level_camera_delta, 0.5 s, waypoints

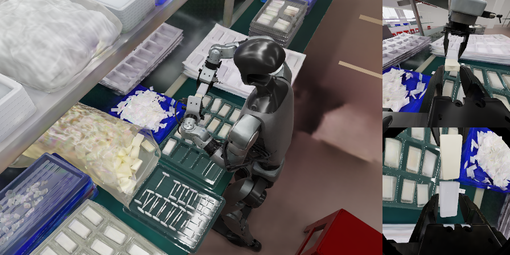R 49 963 929, -29 90 -32, -92 -18 33, 37. L 23 944 843, 21 15 97, 97 7 -22, 28. Camera 1070, 0 80 60, 100 0 0

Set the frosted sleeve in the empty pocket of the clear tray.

R500500500501500500463 L510496504500500500472
